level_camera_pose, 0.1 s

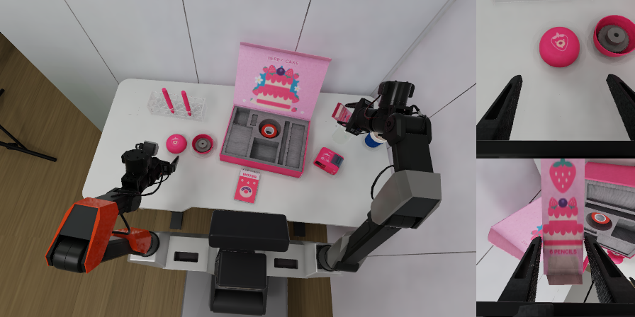R 341 651 426, -23 75 62, -37 53 -77, 47. L -252 817 348, 17 55 82, 98 0 -21, 94. Camera 907, 2 92 39, 100 -2 0
R585663356477575562463553423047 L437704337517555582598500479094

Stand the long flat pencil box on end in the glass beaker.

R590661358476572565449548428043 L437704337517555581598500479095
